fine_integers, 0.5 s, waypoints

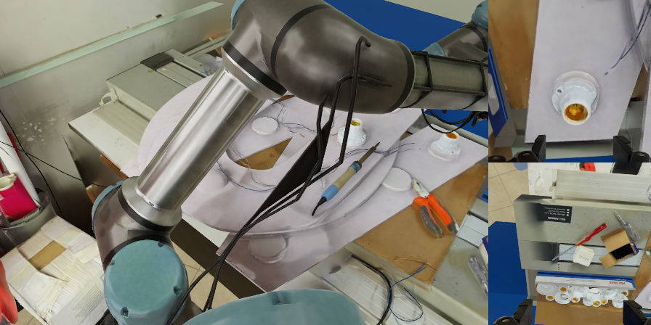R 376 -332 476, 50 -1 -87, -2 100 -3, 88. L 827 73 177, 34 -4 -94, 12 99 0, 69. Camera -121 -10 768, 55 46 -70, 64 -77 0
37642,-33216,47599,-384,26166,-296,8754,82691,7253,17697,1627,27913,-233,6860

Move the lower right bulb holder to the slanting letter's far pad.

37643,-33215,47600,-384,26166,-296,8760,82708,7246,18232,1428,27906,-132,6761
